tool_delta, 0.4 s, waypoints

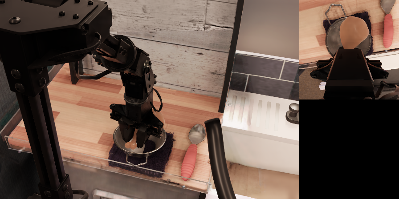R -24 503 471, -2 100 2, 88 3 -47, 18. Camera 560, 0 66 75, 100 0 0

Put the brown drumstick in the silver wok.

R492495493497469497482
